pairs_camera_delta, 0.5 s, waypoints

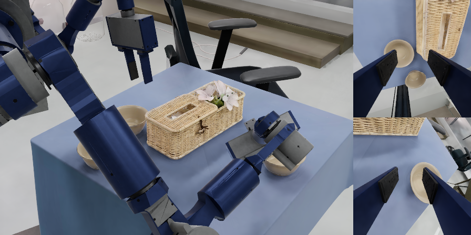R 204 72 1066, 13 20 97, 89 -46 -3, 43. L -100 -115 1196, 16 89 42, 67 22 -71, 55. Camera 715, 0 -85 -53

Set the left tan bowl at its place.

R: position x=+0 y=+0 z=+0 grip=-1 | L: position x=-87 y=+57 z=+99 rotation rx=-26.7 ry=+0.8 rz=+12.3 grip=-1
